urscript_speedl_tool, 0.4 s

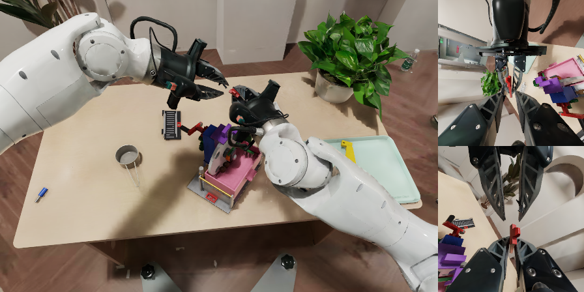R 47 488 454, -38 25 89, 49 -76 42, 5. L 3 453 440, 79 58 19, -47 78 -42, 19. Camera 816, 0 85 53, 100 0 0

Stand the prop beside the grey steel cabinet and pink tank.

speedl(in_tool([0.000, 0.000, 0.000, 0.00, 0.00, 0.00]), a=5) # right
rq_move(255) # right
speedl(in_tool([-0.001, -0.004, 0.039, -0.02, 0.01, 0.02]), a=5) # left
rq_move(195) # left
